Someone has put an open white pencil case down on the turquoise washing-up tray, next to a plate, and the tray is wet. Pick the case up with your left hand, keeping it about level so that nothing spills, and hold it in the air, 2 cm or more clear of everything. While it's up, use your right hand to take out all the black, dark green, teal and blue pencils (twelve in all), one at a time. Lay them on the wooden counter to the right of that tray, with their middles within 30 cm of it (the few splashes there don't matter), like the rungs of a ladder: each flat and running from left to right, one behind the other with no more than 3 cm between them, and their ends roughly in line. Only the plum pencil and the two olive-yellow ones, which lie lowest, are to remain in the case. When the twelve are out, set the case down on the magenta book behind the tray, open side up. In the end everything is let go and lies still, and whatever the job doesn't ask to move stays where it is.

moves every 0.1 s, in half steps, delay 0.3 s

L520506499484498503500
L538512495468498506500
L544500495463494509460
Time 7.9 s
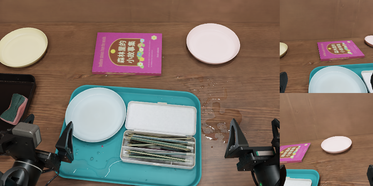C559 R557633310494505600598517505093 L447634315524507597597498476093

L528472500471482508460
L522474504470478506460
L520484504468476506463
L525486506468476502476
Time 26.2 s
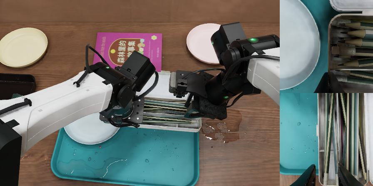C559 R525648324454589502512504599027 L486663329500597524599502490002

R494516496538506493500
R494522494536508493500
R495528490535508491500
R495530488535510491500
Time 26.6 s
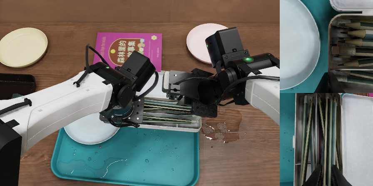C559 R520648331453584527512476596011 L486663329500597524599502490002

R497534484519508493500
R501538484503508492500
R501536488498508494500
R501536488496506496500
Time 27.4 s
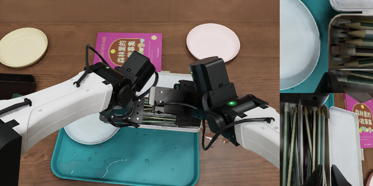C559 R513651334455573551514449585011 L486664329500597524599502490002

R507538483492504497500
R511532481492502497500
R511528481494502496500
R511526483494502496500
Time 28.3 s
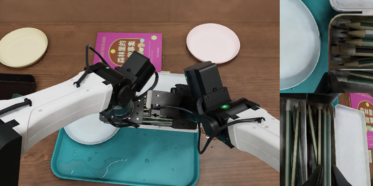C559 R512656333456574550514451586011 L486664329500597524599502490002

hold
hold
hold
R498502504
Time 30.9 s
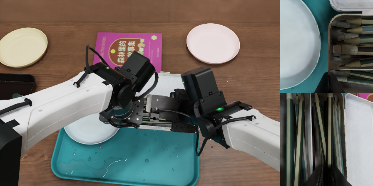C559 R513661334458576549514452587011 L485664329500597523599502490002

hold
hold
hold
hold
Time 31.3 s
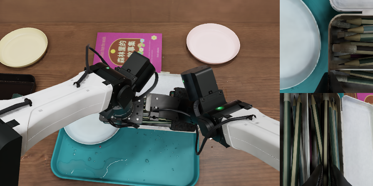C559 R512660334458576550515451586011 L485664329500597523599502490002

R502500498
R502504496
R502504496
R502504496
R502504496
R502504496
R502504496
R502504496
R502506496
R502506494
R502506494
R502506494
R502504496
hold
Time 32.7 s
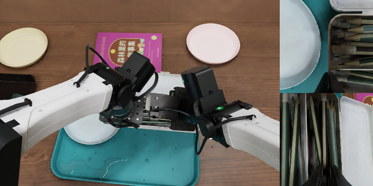C559 R512660335458575550515451586011 L485664329500597523599502490002

hold
hold
hold
R498498502502498500500
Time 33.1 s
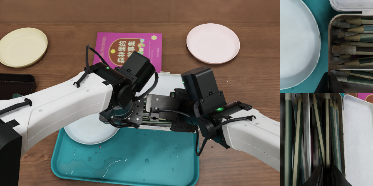C559 R512661334458576550514452586011 L485664329500597523599502490002

R498500504504496498500
R498500504
hold
hold
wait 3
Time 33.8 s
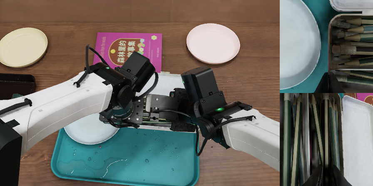C559 R512661334458575550514451586011 L485664329500597523599502490002

hold
hold
hold
hold
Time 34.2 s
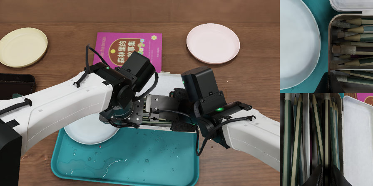C559 R512661334458575550513450586011 L485664329500597523599502490002

hold
R500502502500500500489
R500500502500500500489
hold
hold
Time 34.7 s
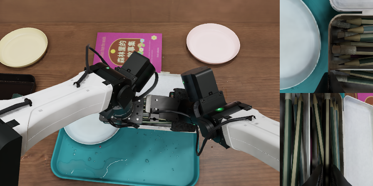C559 R512661334458575550512450586008 L485664329500597523599502490002

hold
R502494498
R502490494
R503484492
R505478488
R513466481
R518456477
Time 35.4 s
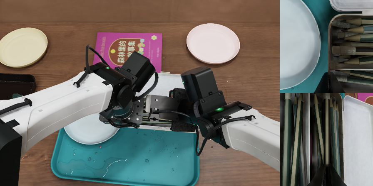C559 R512661334458576550512450586005 L485664329500597523599502490002

R529452480488500505497
R537460481472498506497
R538456493467496511497
R526444502469494516497
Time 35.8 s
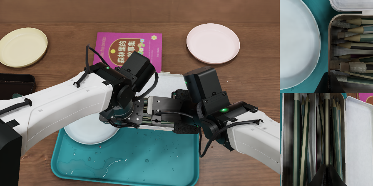C559 R514659330459578547511453587005 L485664329500597523599502490002

R510460501481492515497
R504466496483492515497
R505470488479494514497
R511470489477496512497
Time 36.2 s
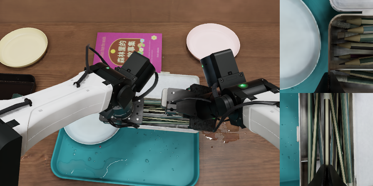C559 R522655327459586530513473595005 L485664329500597523599502490002

R504472500489496511497
R500474500493496511497
R502476494489496511497
R503478492487498511497
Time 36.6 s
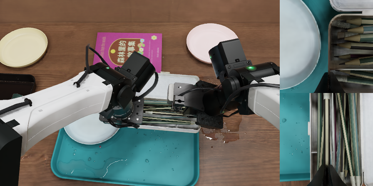C559 R524653324456588517512487598005 L485664329500597523599502490002

R504478494487498511497
R503478492487498509497
R502478498491498509497
R500480502499500508497
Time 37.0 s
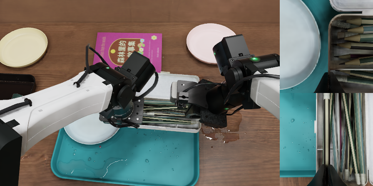C559 R525652323454588510511494599005 L485664329500597523599502490002

R498482506501500508497
R498482504501500508497
R498484504500500506497
R498484504500500506497
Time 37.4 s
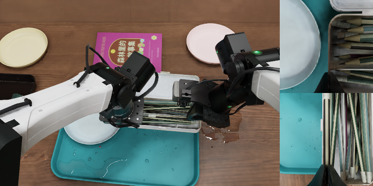C559 R526651321453588504510501600005 L485664329500597523599502490002

R496488504
R498492502
R498496500
hold
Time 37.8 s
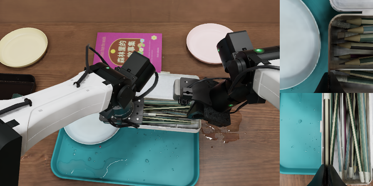C559 R526650321452588504510501600005 L485664329500597523599502490002

hold
hold
R530502496
R562502491
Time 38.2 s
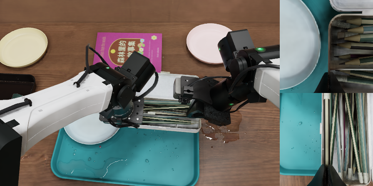C559 R526649321450587504510501600005 L485664329500597523599502490002

R580502492
R579502488504496498497
R577502484506494498497
R577502484506492498497
R579504484506492498497
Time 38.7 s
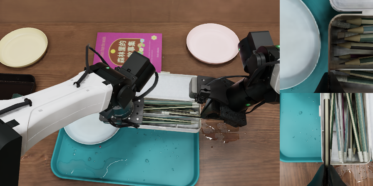C559 R536649320451587503513504599005 L485664329500597523599502490002

R579506484506490498497
R579508486506490498497
R579520484506490496497
R579530484506490494497
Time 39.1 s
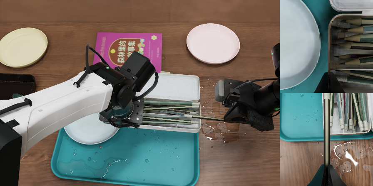C559 R550649318451587504514504599005 L485664329500597523599502490002

R575534482504490494497
R561554481502490494497
R547572482499490492497
R535584479498490494497
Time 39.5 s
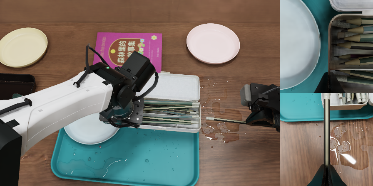C559 R563651316450586506514501599005 L485664329500597523599502490002

R518596473492492495497
R510596473492494497497
R502588474492496497497
R500570472492498497497
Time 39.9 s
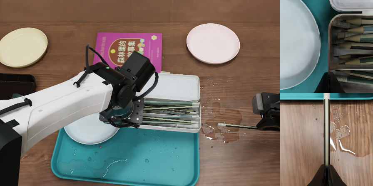C559 R570659316451587507512499599005 L485664329500597523599502490002

R498558472492498497497
R498552476492498497497
R498550476490498497497
R496546474490498499497
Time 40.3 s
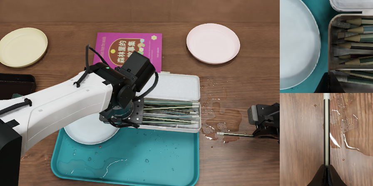C559 R572672316452587507511498599005 L485664329500597523599502490002

R496540474492498499497
R496534474492500499497
R496532476492500497497
R496532476492500497497
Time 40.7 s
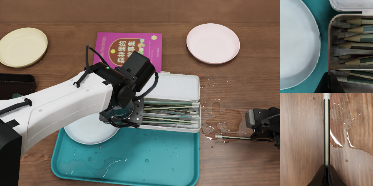C559 R572677316452587506510499599005 L485664329500597523599502490002

R496534476492500499497
R496532474492498499497
R496526474492500499497
R496520476492500497497
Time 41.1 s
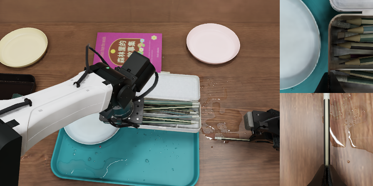C559 R572679316452588506510498599005 L485664329500597523599502490002

R496518478494500496497
R496518478494500496497
R496516476492500499497
R497512480494498498497
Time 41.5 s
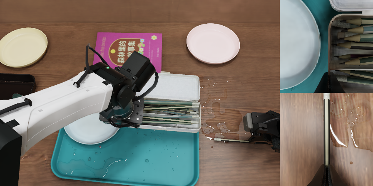C559 R572681316452587506510499599005 L485664329500597523599502490002

R499508490
R499506492
R499506492
R499504492498500498514
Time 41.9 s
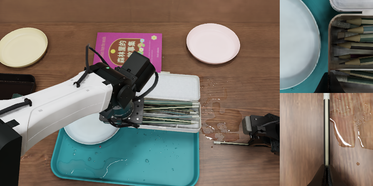C559 R572683314453588505510500600005 L485664329500597523599502490002

R499504492498500498514
R500502496498500500509
hold
hold
hold
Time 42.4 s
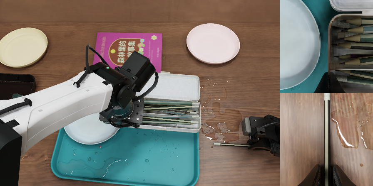C559 R572683313453588504510501600017 L485664329500597523599502490002

R504488506504500496500
R507474514510500493500
R512450523519500489500
R517426535529500484500
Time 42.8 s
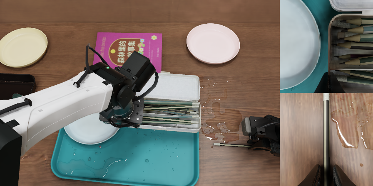C559 R572683313453588504510501600017 L485664329500597523599502490002

R507390536525500492510
R494370527514498501510
R469368542510498503500
R451372566514498503500
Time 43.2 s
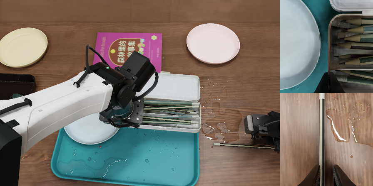C559 R574679315458590508509495599017 L485664329500597523599502490002

R427398566512498505500
R420420562511502507500
R420434554507504510500
R416440552507504512483
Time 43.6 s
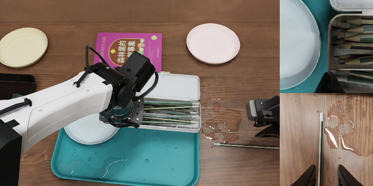C559 R571663316458590506507496600026 L485664329500597523599502490002

R410444555507506514483
R408450553505506514493
R406458553503506514500
R406464553501504514500
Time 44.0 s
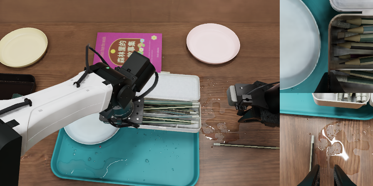C559 R558656323457590505504497600013 L485664329500597523599502490002

R406468551501504514500
R404470551503504516500
R401472549503504516500
R401474547501504516500
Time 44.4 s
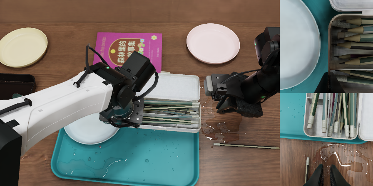C559 R544654328456590502503499600010 L485664329500597523599502490002

R401482543501504516500
R407486539503506514500
R414486532503506512500
R426484528503506512500
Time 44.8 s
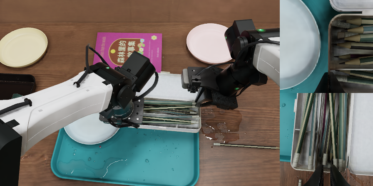C559 R532654333454589501502500600010 L485664329500597523599502490002

R448478526505504512500
R455482521505504510500
R459484521507502510500
R457488519505500510500
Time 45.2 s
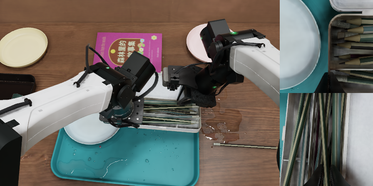C559 R521657335453588501504501600010 L485664329500597523599502490002

R463492513503500510500
R465494513503500508500
R467492511505500508500
R469496508503500508500
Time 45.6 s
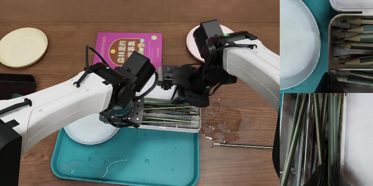C559 R518658337453588502505500600010 L485664329500597523599502490002

R472502506501500508500
R476502500498500506500
R478498498498498506500
R480494497500498506500
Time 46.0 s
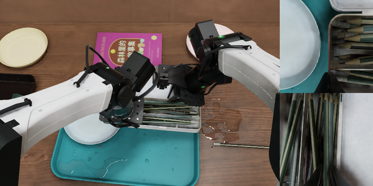C559 R516659339452588504505498600010 L485664329500597523599502490002

R480492499500498506500
R482492499500498506500
R482492499500498506500
R484492501500498506500
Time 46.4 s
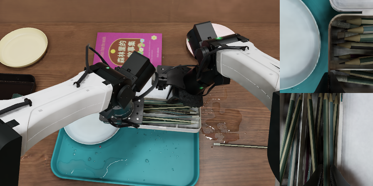C559 R515660338452588504505499600010 L485664329500597523599502490002

R488492501500500506500
R490492503500500506500
R492494503
R496494502
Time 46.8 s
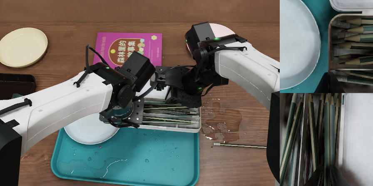C559 R514660338452588503505499600010 L485664329500597523599502490002

R496496502
R498496502
R500498502
R500498502
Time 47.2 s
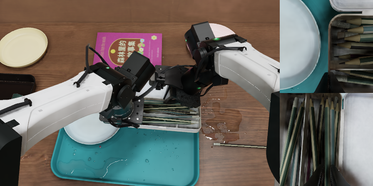C559 R513660338450586503505499600010 L485664329500597523599502490002

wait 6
R500502504
R500508504
R500514504498500498500
R500520500
R502522500494500498500
R502516500
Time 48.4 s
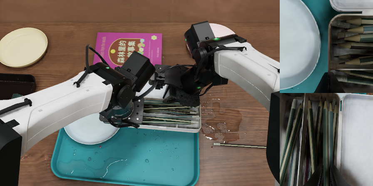C559 R513659339449586504505498600010 L485664329500597523599502490002

R502512500
R502506500
R502506500
R502506500
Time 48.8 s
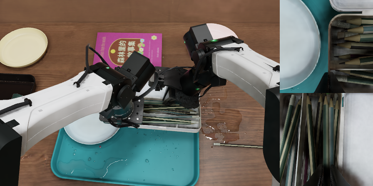C559 R513662339450586502505500600010 L485664329500597523599502490002

R502506500
R502506500
R502504500
R502504500
R502504500
R502504500
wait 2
R502496502
